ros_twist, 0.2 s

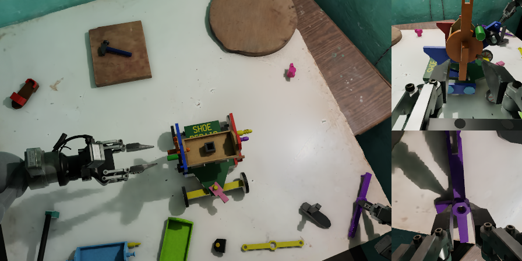R 333 -266 30, 44 23 -87, 24 90 36, 23. L 387 253 159, 28 -93 -25, -96 -28 0, 39. Camera 183 140 922, 33 2 -94, 6 -100 0

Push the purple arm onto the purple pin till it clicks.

right_twist: {linear: {x: 0.000, y: 0.000, z: 0.000}, angular: {x: 0.01, y: 0.01, z: 0.01}}
right_gripper: {position: 0.000}
left_twist: {linear: {x: 0.000, y: 0.000, z: 0.000}, angular: {x: 0.00, y: 0.00, z: 0.00}}
left_gripper: {position: 0.040}
